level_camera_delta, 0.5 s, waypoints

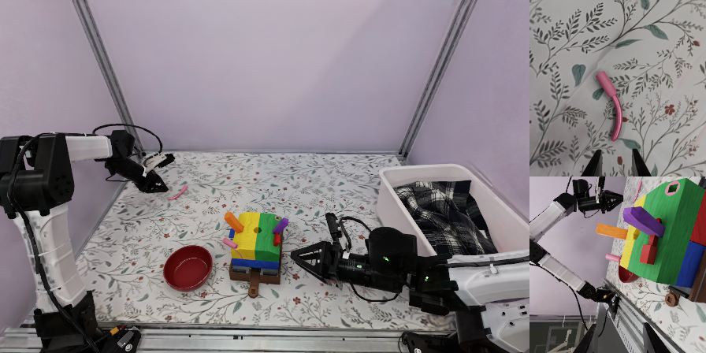R 71 482 300, -90 26 36, 35 91 22, 39. L -356 582 638, 45 84 30, 65 -8 -76, 26. Camera 649, 0 64 77, 100 1 0

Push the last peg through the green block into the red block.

R500500500500500500501 L505503500500500499499
